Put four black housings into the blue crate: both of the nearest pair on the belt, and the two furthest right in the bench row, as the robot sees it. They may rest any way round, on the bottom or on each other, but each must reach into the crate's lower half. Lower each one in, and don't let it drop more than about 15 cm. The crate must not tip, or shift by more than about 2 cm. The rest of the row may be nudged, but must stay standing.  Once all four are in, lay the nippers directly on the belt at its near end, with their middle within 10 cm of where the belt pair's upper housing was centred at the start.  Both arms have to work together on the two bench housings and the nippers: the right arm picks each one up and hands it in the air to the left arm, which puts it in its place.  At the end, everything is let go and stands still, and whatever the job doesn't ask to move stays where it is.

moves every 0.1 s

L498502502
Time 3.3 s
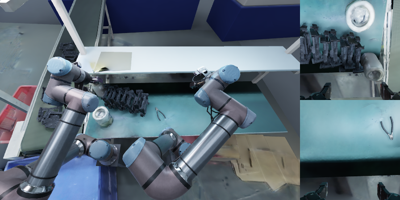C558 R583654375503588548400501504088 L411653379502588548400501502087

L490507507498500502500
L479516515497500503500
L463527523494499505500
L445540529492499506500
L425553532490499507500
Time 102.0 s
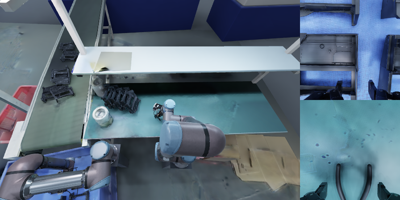C558 R530755369491598519411500455088 L308865244497599514402500481050

R499507500500500500460 L501476501
R499504500500500500460 L501476501
R499502500500500500460 L501475501
L501475501
R500501500500500500471 L501475502
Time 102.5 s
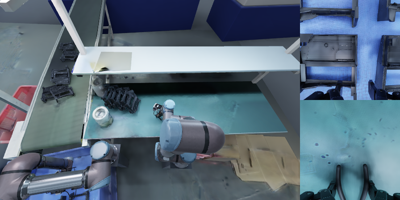C558 R530756370491598519411501455060 L309858244497599514402500481050

R499502499499500501485 L501475502
R499501499499500501488 L501476503
R499501499499500501488 L502476503499499500500
R499492499499500501488 L504466506499498499500
R499483499 L506457509499496499500
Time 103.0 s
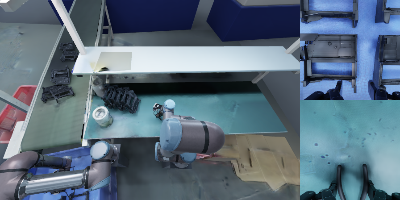C558 R529756369491598518411500455057 L309849245497599513402500480050

R496467498 L510441516499494498500
R494452500501499500490 L515428522499491498500
R483442499502496501490 L518418527498490498500
R485452499502497501490 L516435522498491498500
R476449498502495501490 L517433524498491498500
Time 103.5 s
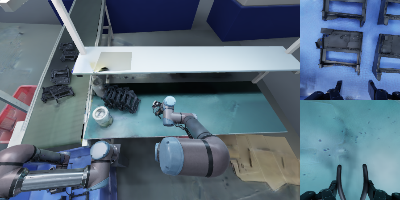C558 R527744369489598519411499453057 L313829251498599512404502472050

R468447497502493502490 L518430525498490498500
R460442497502492503490 L520422528498489498500
R454438496503490503490 L522416530498488497500
R463451497502492502490 L517434524498491498500
R461450496502492503490 L518433525498490498500
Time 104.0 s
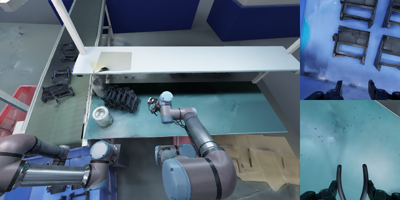C558 R517729368486597519415498447057 L318808258499600510407503462050

R459449496502492503490 L519430525498490498500
R455444495503491503490 L520423528498489497500
R451440495503490503490 L522416530498488497500
R462452496503492502490 L518435524498491498500
R460451496502492503490 L519433525498490498500
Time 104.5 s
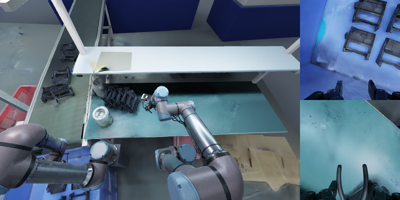C558 R503713367481596520421497439057 L324784267501600508413504452050

R462453496502492503490 L518434524498491498500
R461451496502492503490 L519429526498490498500
R464455496502493503490 L518433524499491498500
R468460496502494502490 L516439522499491498500
R475469497502495502490 L513452517499493498500
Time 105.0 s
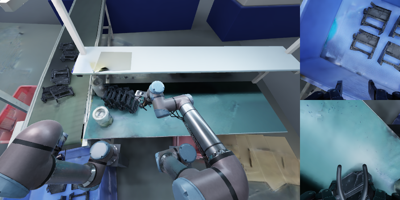C558 R492699366477595520426496433057 L329764274502600506418505443050

R481476498501496501490 L511464513499495498500
R487484499 L507476509499496499500
R492489499 L504486505
R496494500 L501492503
R498496500 L500496501
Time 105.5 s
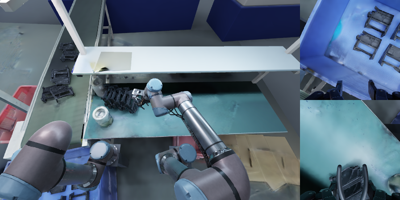C558 R488695365476595520428496431057 L331757277503600505420506440050

R499498500 L500498501
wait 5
L499500501
L497497506
L495493512500498499500
L492487521501495499500
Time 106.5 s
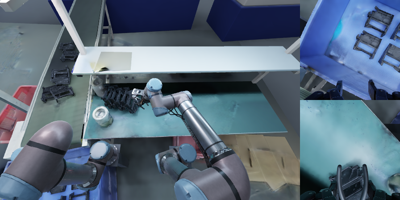C558 R488694365476595520428496431057 L330756278503600505421506439050

L490480531501493498500
L489473541501491498500
L488467551501489498500
L490460559501487497500
L492454567500485497500
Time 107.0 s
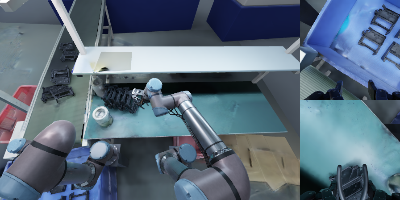C558 R488694365476595520428496431057 L327748291505600506427508432050

L497448573500484496500
L502442578500483495500
L509437582499482495500
L517431584499481494500
L526427584498480494500
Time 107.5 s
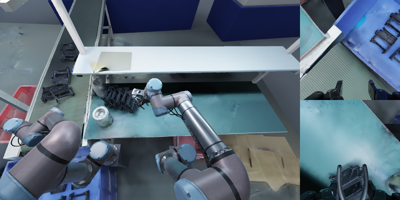C558 R488694365476595520428496431057 L327733312508599507439510421050

L534423582498479494500
L543421579497479494500
L550419573497479494500
L557418566496479494500
L563418558495480494500
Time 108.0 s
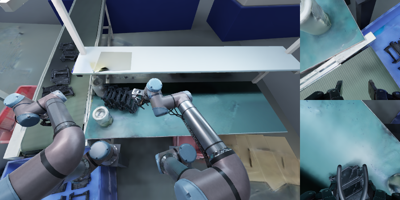C558 R488695365476595520428496431057 L339709336512599506458511410050

L567419550495480494500
L569422541494481495500
L569425532494481495500
L568429523494482495500
L565434515494483496500
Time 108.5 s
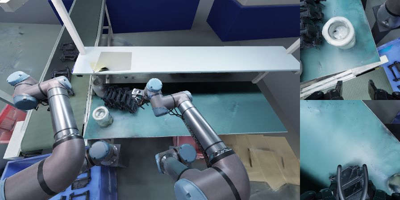C558 R488695365476595520428496431057 L361684350517598503480507402050

L561440509494485496500
L555446503495486497500
L549453500495488497500
L541461497496490498500
L532469496496492498500
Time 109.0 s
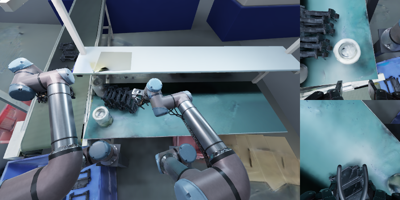C558 R488695365476595520428496431057 L377668351520598500494502400050

L523478496497495499500
L515486497498497499500
L509492498
L505496499
L502499500
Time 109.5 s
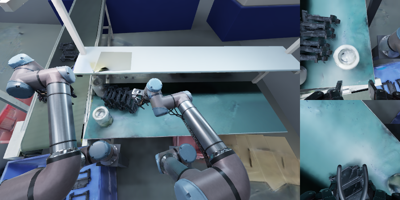C558 R488695365476595520428496431057 L381664350521598499497500400050

hold
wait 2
R490497502501497501490
R462491506502489503490
R419484508504477506490
R371480504507464509490
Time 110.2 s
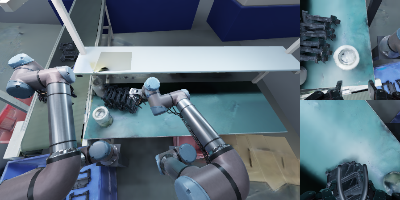C558 R483693366473594520431496427057 L381663350521598499498500400050

R385483502506469508490
R354485489507462510490
R389491487505471507490
R363494471506465509490
R396497474504473507490
